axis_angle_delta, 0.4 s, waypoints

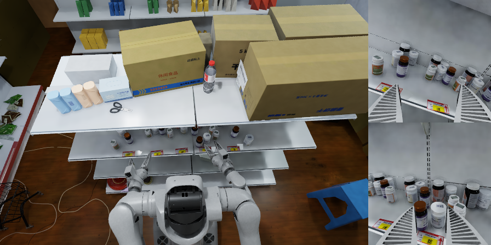R 412 -184 153, 89 29 -35, 31 -95 -1, 62. L 341 259 168, 93 1 -37, 13 -94 31, 119. Camera -159 4 1304, 55 -2 -84, -5 -100 -1

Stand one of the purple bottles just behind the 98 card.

right position: 5.0 4.6 -1.8; rotation: -0.01 -0.07 1.00 11.7; gripper: 5.4
